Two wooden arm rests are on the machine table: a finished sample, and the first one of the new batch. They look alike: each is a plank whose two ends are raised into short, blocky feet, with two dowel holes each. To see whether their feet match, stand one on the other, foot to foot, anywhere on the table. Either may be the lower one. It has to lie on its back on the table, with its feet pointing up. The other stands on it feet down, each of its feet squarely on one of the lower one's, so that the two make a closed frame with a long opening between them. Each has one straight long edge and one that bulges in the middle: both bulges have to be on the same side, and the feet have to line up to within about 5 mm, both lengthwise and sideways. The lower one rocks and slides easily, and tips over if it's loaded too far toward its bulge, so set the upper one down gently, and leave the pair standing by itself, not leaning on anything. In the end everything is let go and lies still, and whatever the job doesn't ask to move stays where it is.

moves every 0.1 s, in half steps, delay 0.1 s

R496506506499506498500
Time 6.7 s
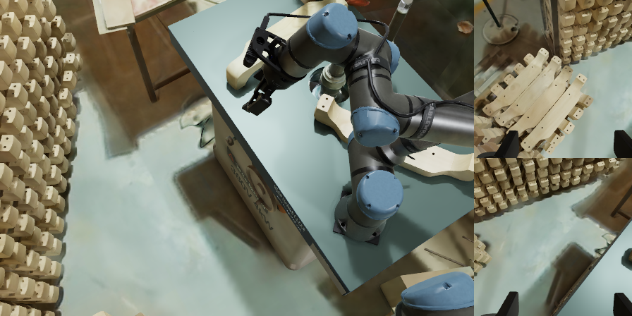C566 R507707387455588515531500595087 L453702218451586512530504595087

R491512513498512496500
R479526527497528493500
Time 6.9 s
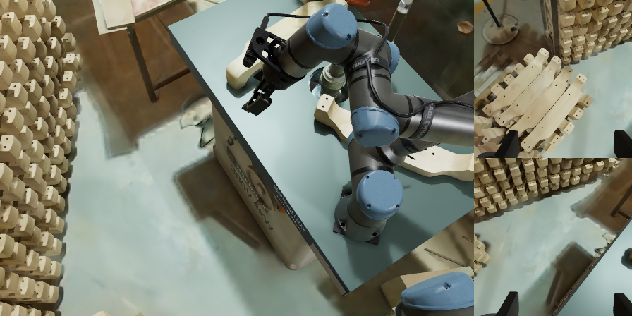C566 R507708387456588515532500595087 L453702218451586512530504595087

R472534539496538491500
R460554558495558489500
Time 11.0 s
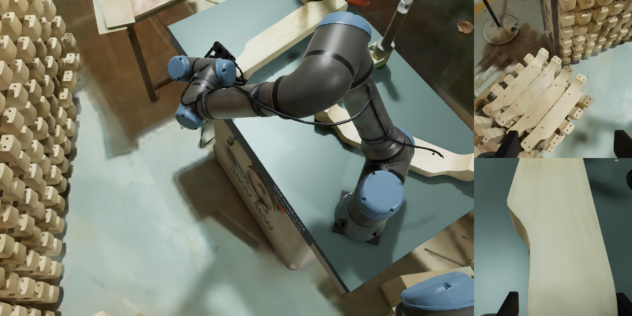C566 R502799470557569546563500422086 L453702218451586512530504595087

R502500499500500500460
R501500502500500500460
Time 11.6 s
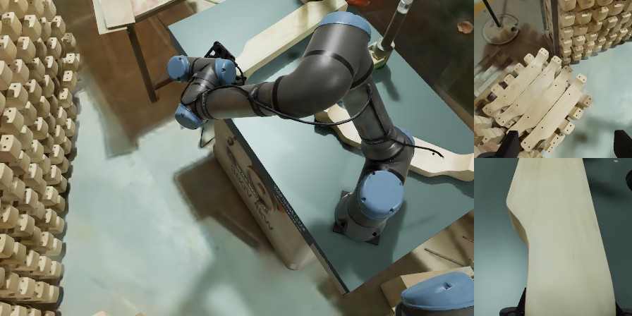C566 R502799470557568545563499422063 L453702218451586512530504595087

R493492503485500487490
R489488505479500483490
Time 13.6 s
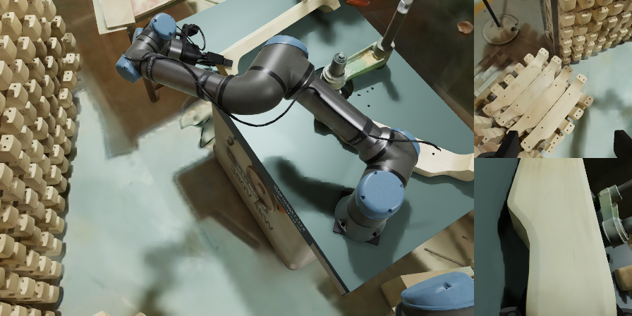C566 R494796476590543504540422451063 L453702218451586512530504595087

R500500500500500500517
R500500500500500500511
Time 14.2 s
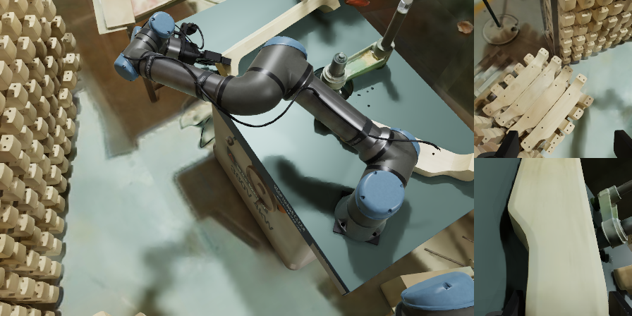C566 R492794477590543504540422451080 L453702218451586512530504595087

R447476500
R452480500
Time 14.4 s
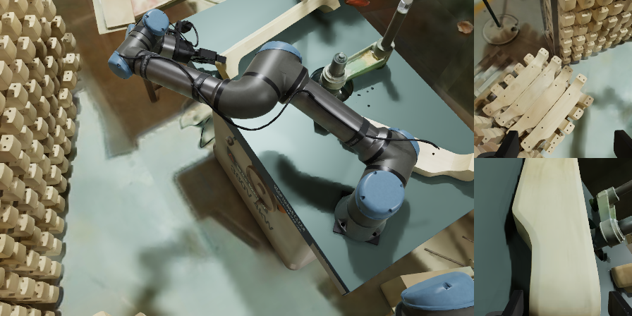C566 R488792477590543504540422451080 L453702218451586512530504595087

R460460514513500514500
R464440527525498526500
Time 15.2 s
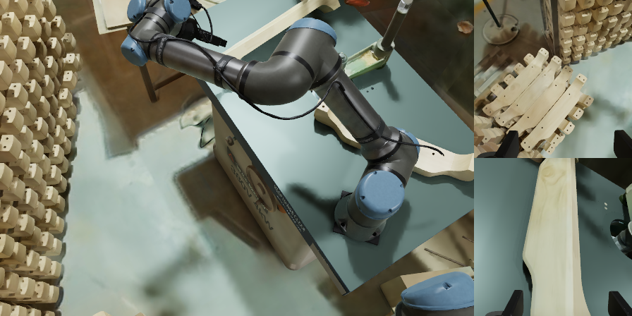C566 R488774485570568524561461431080 L453702218451586512530504595087

R597500530542504549500
R594504536540504548500
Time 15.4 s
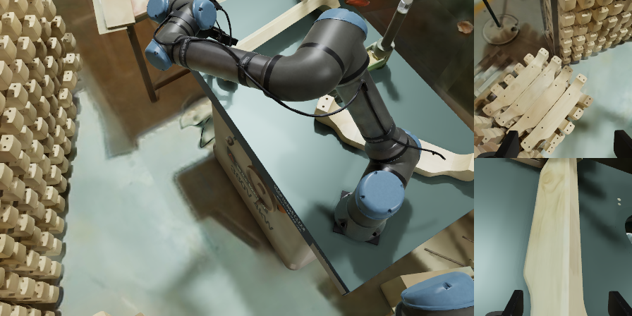C566 R497773487559574533565481426080 L453702218451586512530504595087

R593508543539502546500
R592508546538500544500
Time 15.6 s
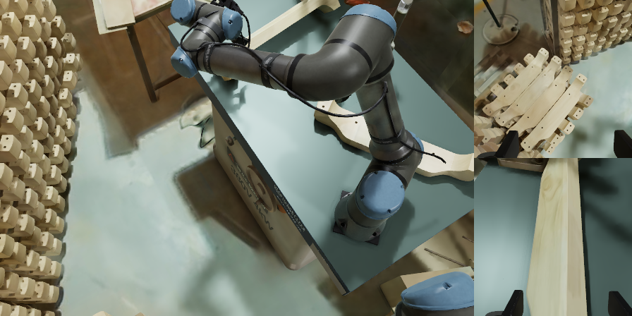C566 R505774491548577541566500424080 L453702218451586512530504595087

R597500544539500542500
R603492538541502541500
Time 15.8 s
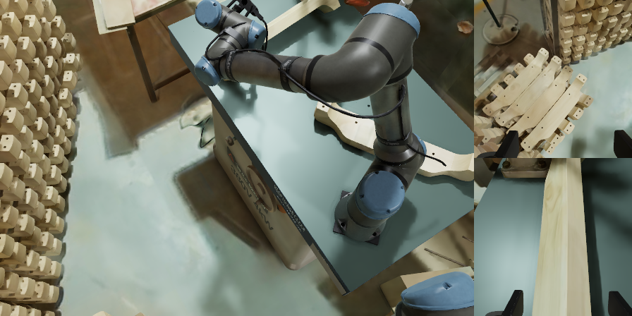C566 R513775495537578551564518425080 L453702218451586512530504595087

R615476524542504538500
R620468513542504534500
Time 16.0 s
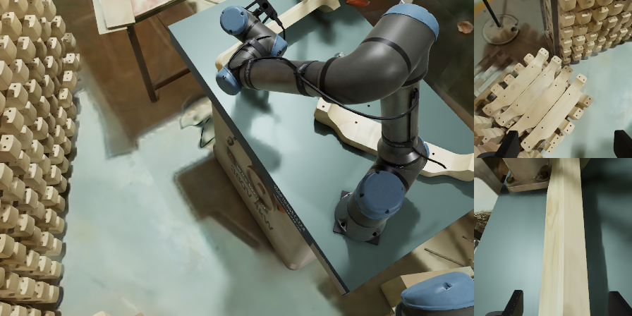C566 R520775497530576558562531428080 L453702218451586512530504595087

R609464498536504525500
R593466492530504522500
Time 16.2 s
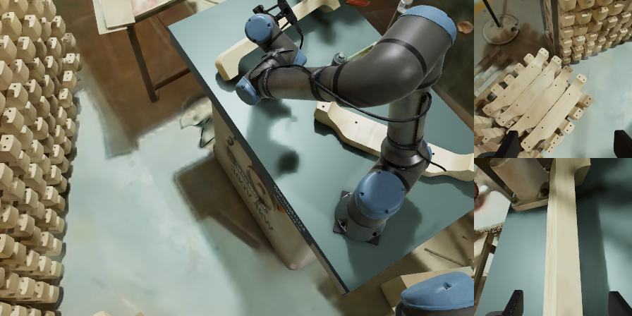C566 R531772499523570567556547432080 L453702218451586512530504595087

R564474491520504515500
R545480493513502509500
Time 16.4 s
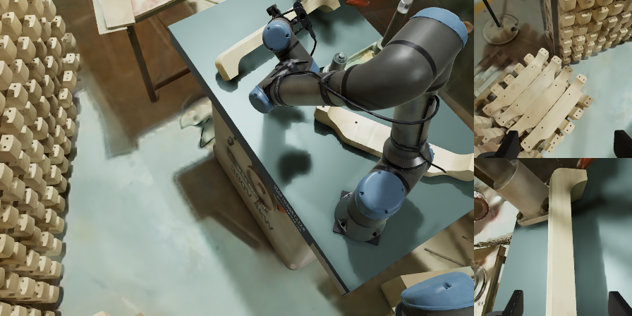C566 R541769498519564575551559437080 L453702218451586512530504595087

R520490495506502504500
R510494498
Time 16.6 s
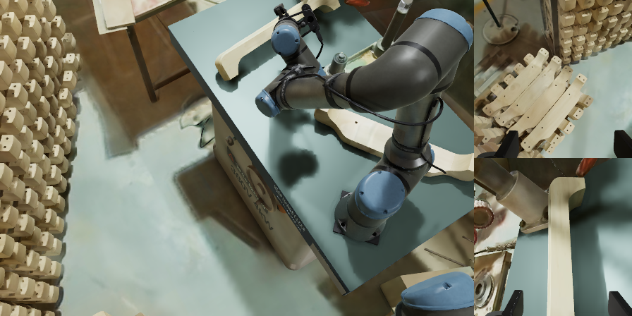C566 R545768498518562577549562439080 L453702218451586512530504595087

hold
hold
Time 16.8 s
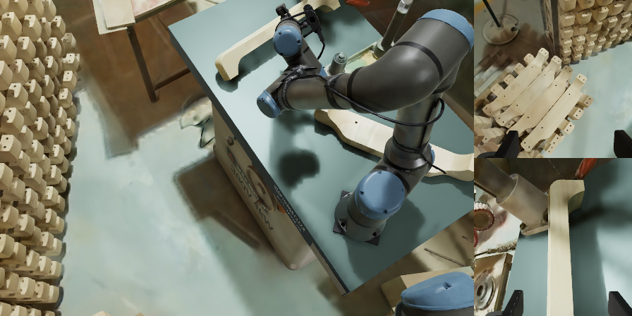C566 R545767497518561577549563439080 L453702218451586512530504595087

hold
R495506504499496503491
R491514509498494505491
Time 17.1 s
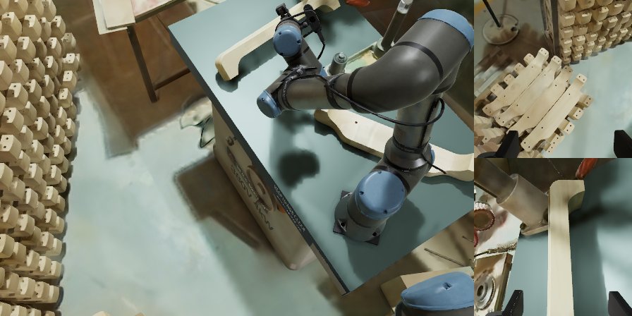C566 R545767498517561577548563439079 L453702218451586512530504595087

R481536522492488510492
R473550532489486514500
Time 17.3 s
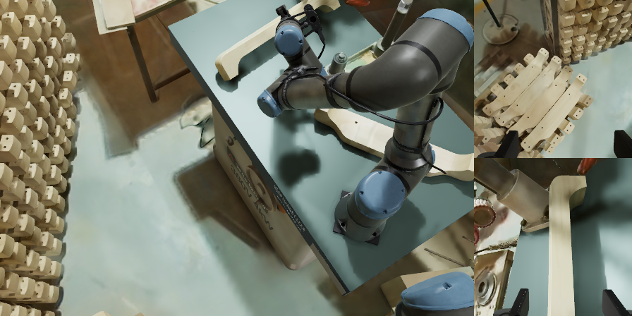C566 R544769498514562577549563440071 L453702218451586512530504595087

R464572547485480520500
R459584554484478523500
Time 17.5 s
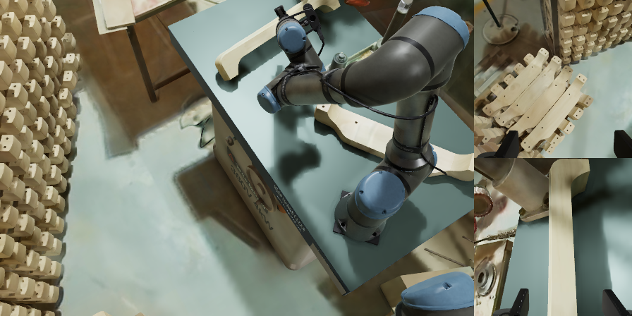C566 R542773502507566575548563440071 L453702218451586512530504595087

R467586562489482518500
R476580562492488512500
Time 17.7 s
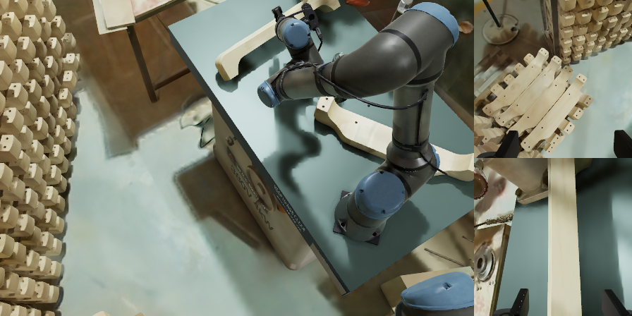C566 R538781507497569572548564440071 L453702218451586512530504595087

R486566555497494503500
R492556550
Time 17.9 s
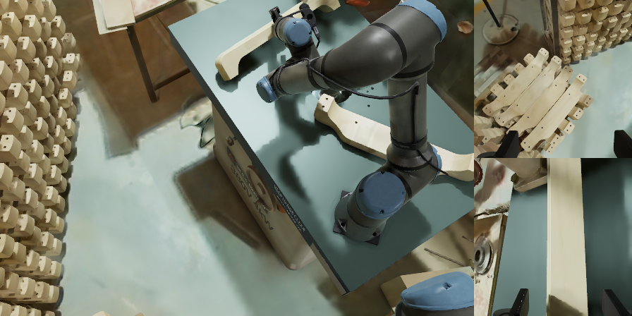C566 R536788512493571571548565440071 L453702218451586512530504595087

R494540536
R497530528
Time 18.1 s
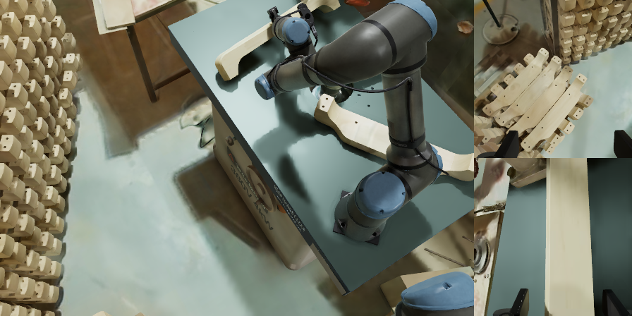C566 R536791515492571570548564440071 L453702218451586512530504595087

R497516512
R501508506
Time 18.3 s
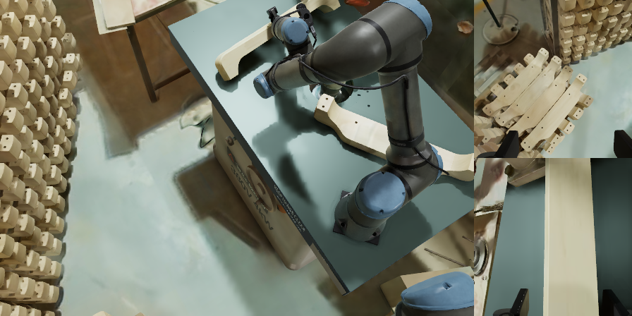C566 R535794519492571570548564440071 L453702218451586512530504595087

hold
hold
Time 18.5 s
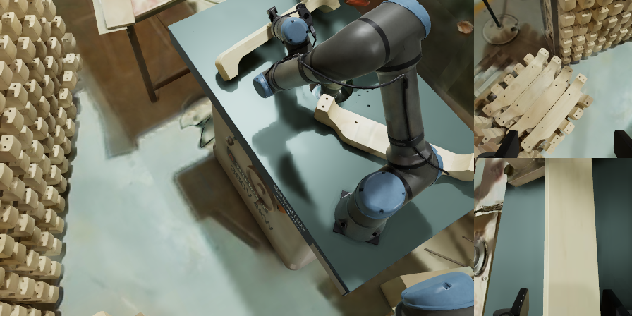C566 R535795519492571570548564440071 L453702218451586512530504595087

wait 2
R500502500500500500460
R500500500500500500460
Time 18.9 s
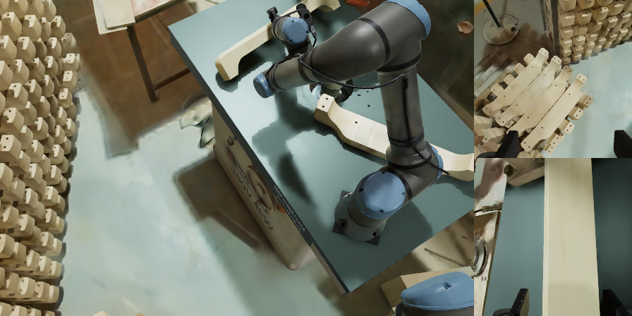C566 R535795519492571570548564440071 L453702218451586512530504595087

R500500500500500500460
R500500500500500500460
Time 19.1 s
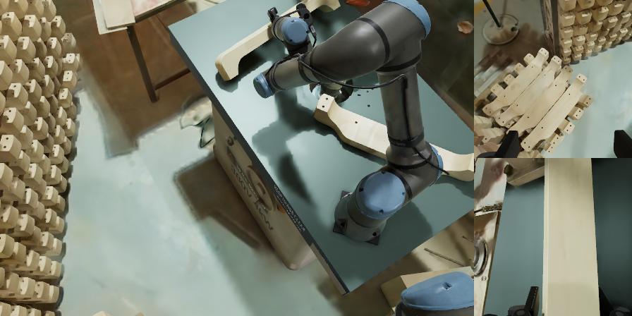C566 R535795519492571570548564440047 L453702218451586512530504595087

R500500500500500500460
R500500500500500500460
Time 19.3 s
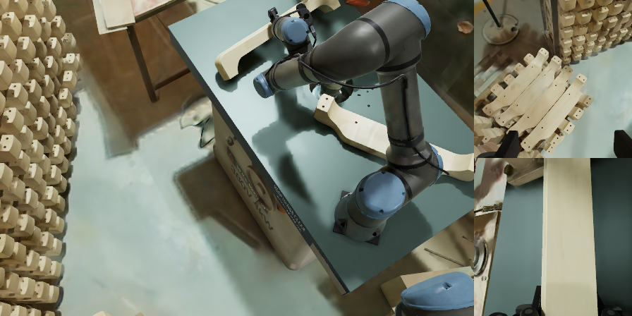C566 R535795519492571570548564440042 L453702218451586512530504595087

R499488498500500500460
R499478498
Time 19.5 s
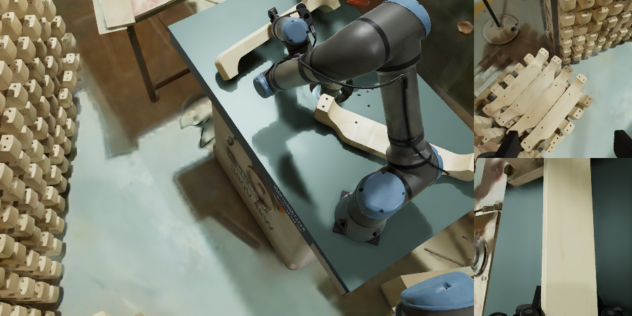C566 R535795519492571570548564440042 L453702218451586512530504595087

R501448493
R502424490
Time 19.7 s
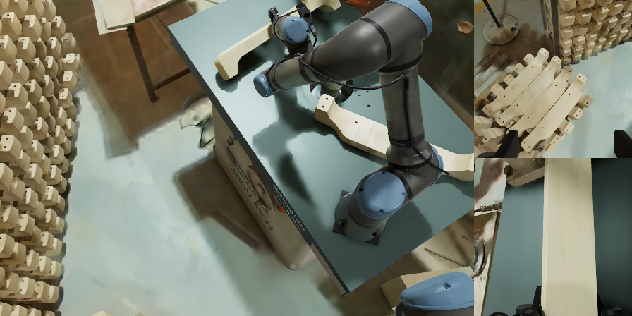C566 R536794519493571570549564440042 L453702218451586512530504595087

R514394467
R523384450501498502490
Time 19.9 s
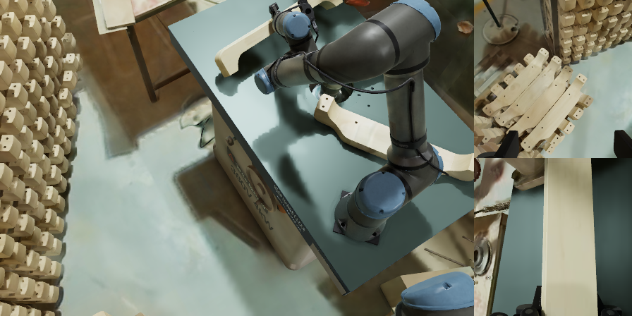C566 R536789518492571570549564440042 L453702218451586512530504595087

R557384432501484502490
R582392429501472502490
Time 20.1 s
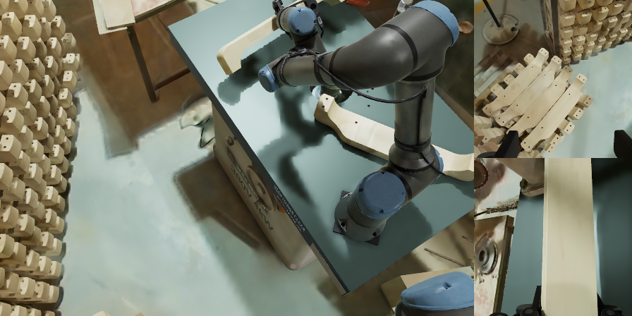C566 R539777512491572569549564441042 L453702218451586512530504595087

R613408426503462501490
R615412425503458503490
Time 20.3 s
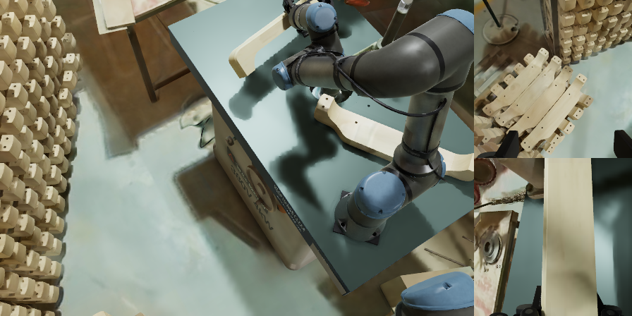C566 R547768505484572568555564446042 L453702218451586512530504595087

R619422419503454503490
R615424414503452503490
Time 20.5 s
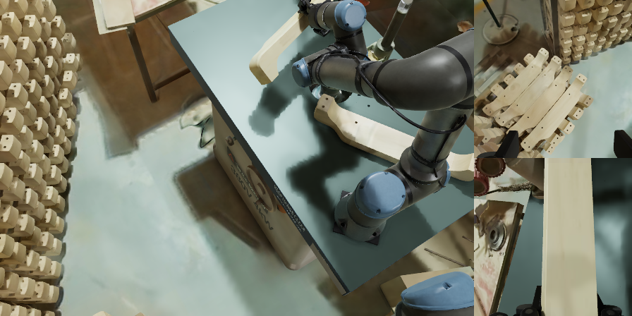C566 R558761498475571566561564454042 L453702218451586512530504595087

R613428406503450503490
R612432404504448505490
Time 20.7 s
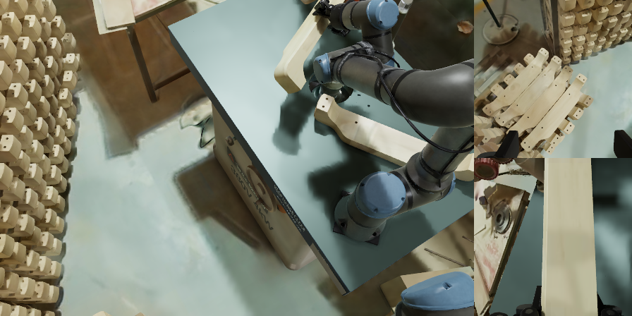C566 R568755490465571561567565464042 L453702218451586512530504595087

R604438401503448505490
R598444402503448507490
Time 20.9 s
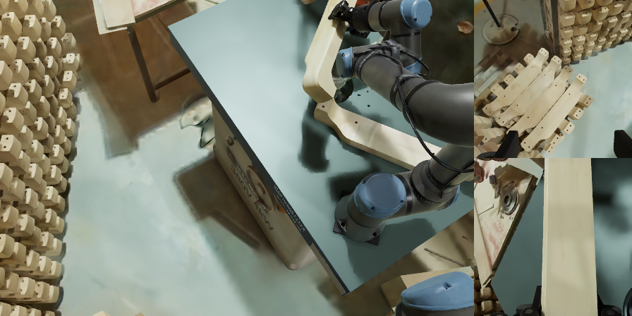C566 R578750482454570555571566475042 L453702218451586512530504595087

R583452407503452507490
R576458412503454507490
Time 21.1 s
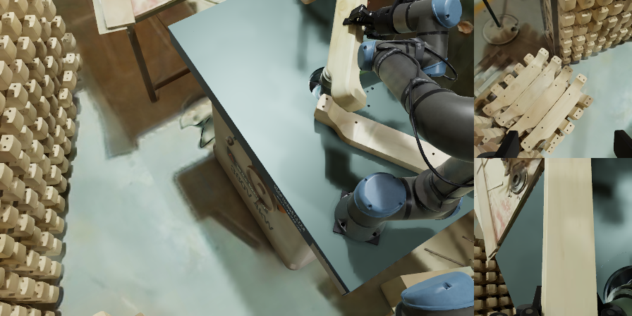C566 R587746473444569547573567487042 L453702218451586512530504595087

R563468421503460507490
R560470424503460507490
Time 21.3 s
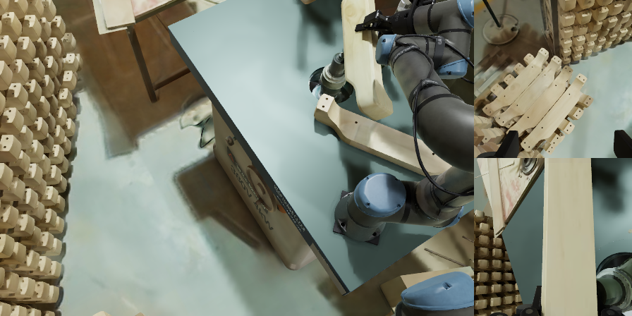C566 R594743465437567539572569497042 L453702218451586512530504595087

R550478426502462508490
R549480429501462506490
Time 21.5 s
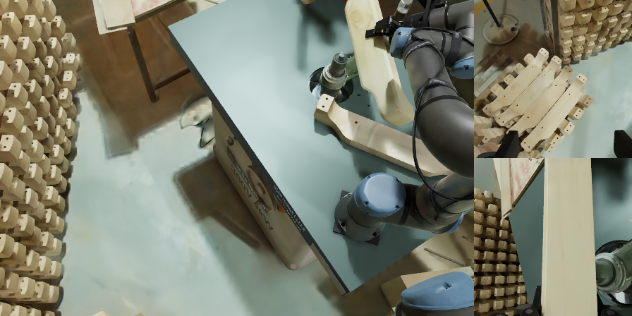C566 R599741458431566531570571506042 L453702218451586512530504595087

R544486429502464508490
R544490429500462509490
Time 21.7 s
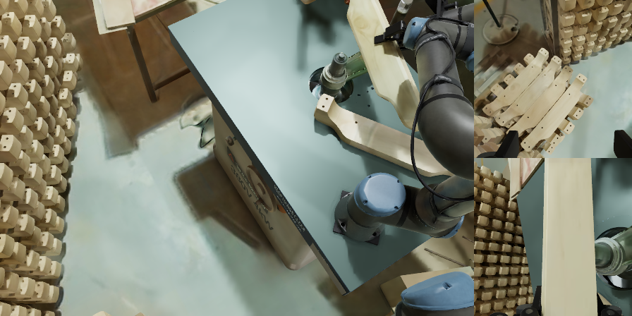C566 R602740453428565524568572512042 L453702218451586512530504595087

R542494424498460510490
R544498418498456510490
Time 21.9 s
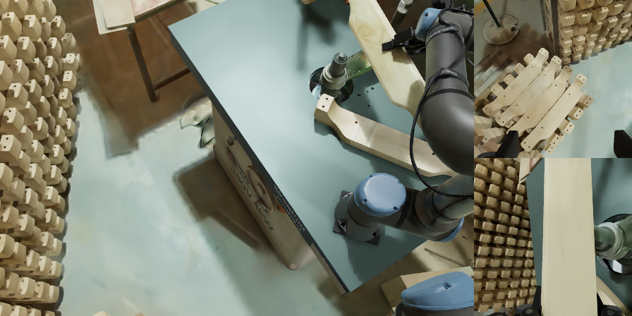C566 R607739444423562513563574522042 L453702218451586512530504595087

R546510404496448511490
R549516396495442513490
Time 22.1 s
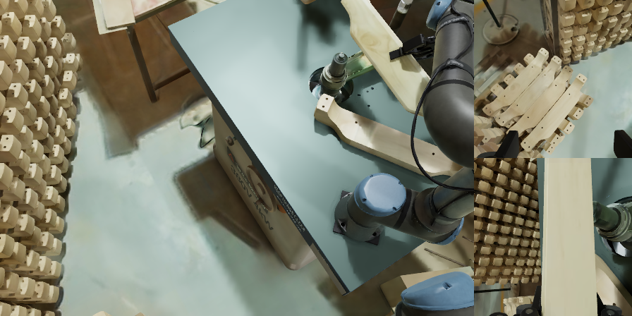C566 R611740437420560501557576530042 L453702218451586512530504595087

R549534381490432516490
R549548372486426517490
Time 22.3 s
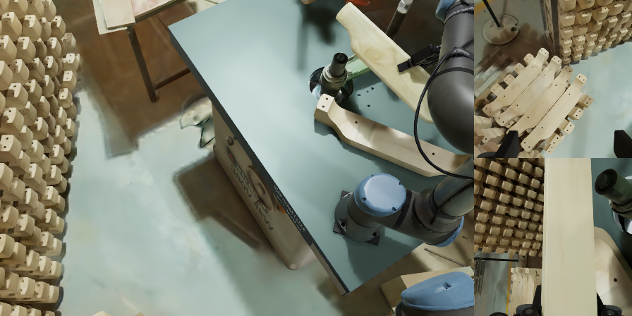C566 R616742427419556484548579538042 L453702218451586512530504595087

R539572383483430515490
R530586403483438512490
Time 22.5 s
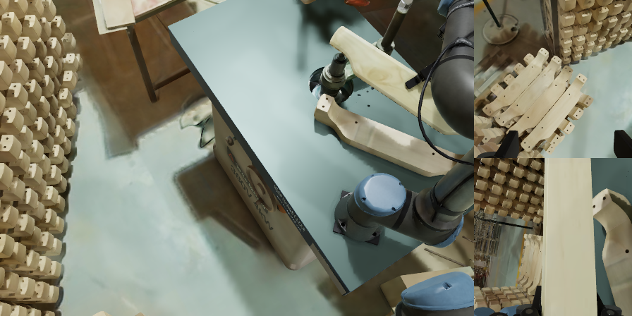C566 R619745418421552468537582543042 L453702218451586512530504595087

R514590445490464507490
R507586472495482504490
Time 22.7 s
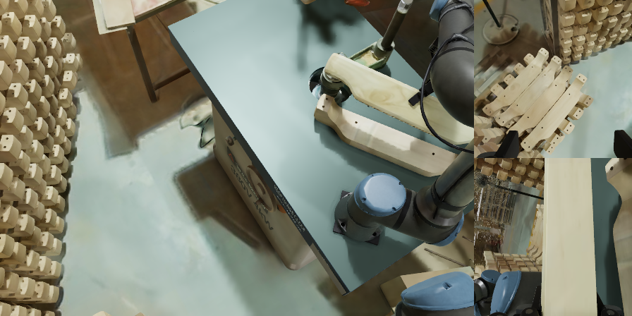C566 R623755407429546447523586545042 L453702218451586512530504595087

R500562496
R498544496
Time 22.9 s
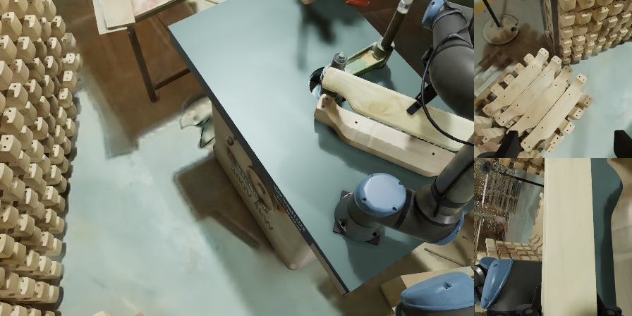C566 R623762406430545444520587545042 L453702218451586512530504595087

R499518498
R499508498
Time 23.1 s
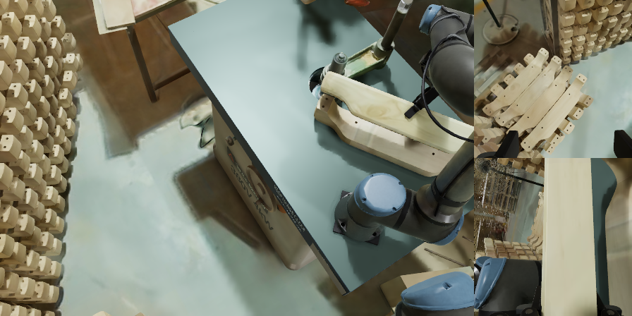C566 R623766405430545444520587545042 L453702218451586512530504595087

hold
hold
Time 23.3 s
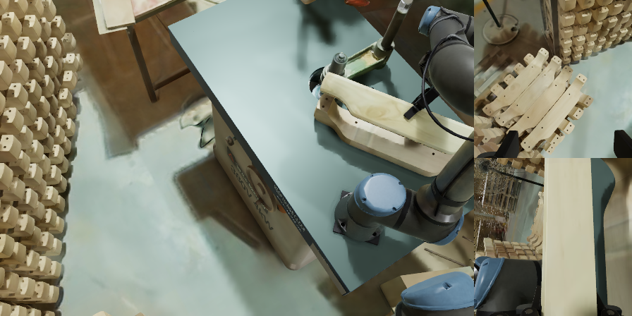C566 R623766405430545444520587545042 L453702218451586512530504595087

R499498498495500503490
R498498496491500504490
R500500496478500510490
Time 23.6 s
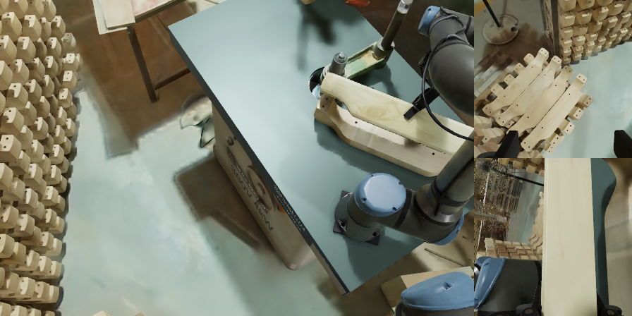C566 R623766405430543443519588543042 L453702218451586512530504595087

R499502494472500515490
R500506491461500520490
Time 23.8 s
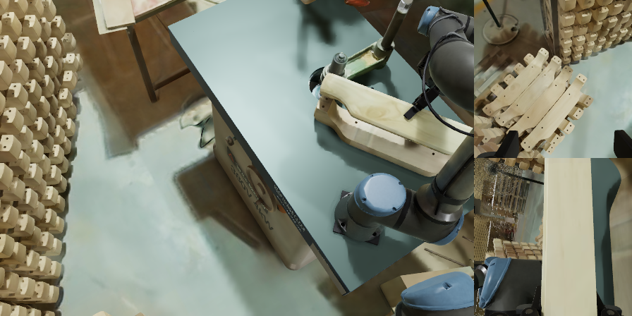C566 R623766405429540442518590540042 L453702218451586512530504595087

R501510488455500523490
R502514490455500521490
